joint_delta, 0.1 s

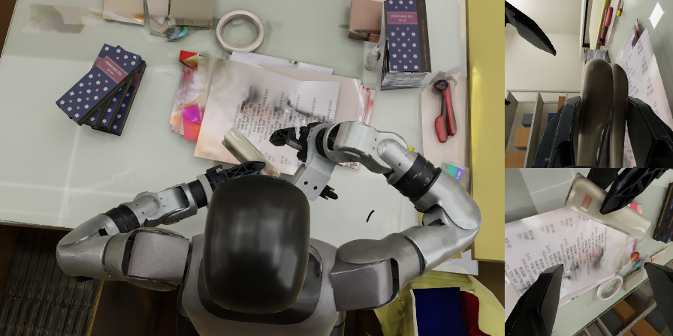R joints -51 -55 39 -24 -21 -19 64, 245 -27 162, 21 52 -82, 12 82 56, 63. L joints -12 53 -48 -5 56 -17 24, 221 21 93, 50 -86 -10, -10 6 -99, 32. Camera -145 -7 1166, 32 4 -95, 11 -99 0

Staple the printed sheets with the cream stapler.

R364573574581482385562499 L460476486561573469581468
